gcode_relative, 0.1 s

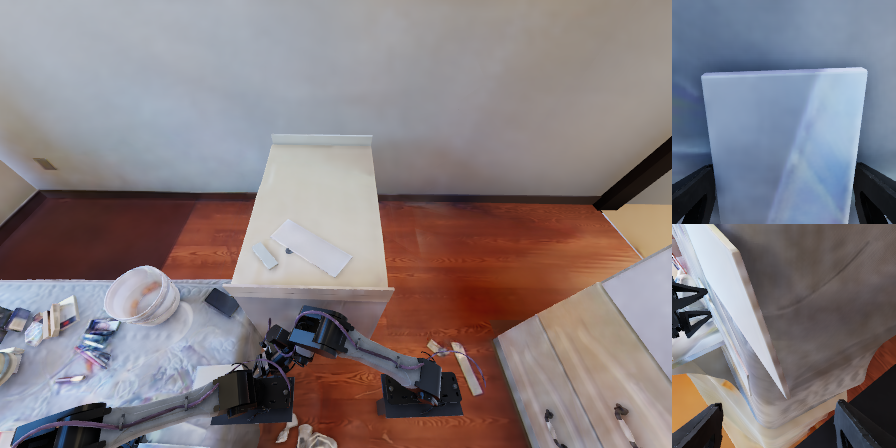R 66 266 30, -45 73 -52, 5 -56 -83, 58. L -130 607 -2, -4 -13 -99, 99 -17 -1, 71. Camera -78 30 1046, 63 -4 -78, -3 -100 2

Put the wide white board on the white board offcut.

T1 G91 G1 X0.0 Y0.0 Z0.0 A0.0 B0.0 C0.0 S58.5
T2 G91 G1 X2.3 Y-1.1 Z2.8 A-0.7 B0.1 C0.2 S30.4
